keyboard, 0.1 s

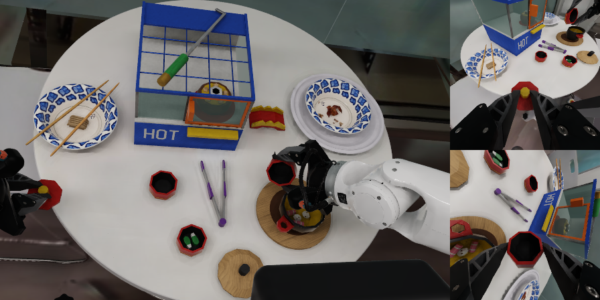R 255 735 427, -50 71 49, -42 -70 58, 55. L -183 731 341, 50 72 48, 69 1 -72, 16. Camera 856, 16 83 53, 98 -19 0

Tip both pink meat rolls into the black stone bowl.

R> a13 f1 s2 k3 e1 j2 x40 L> x16
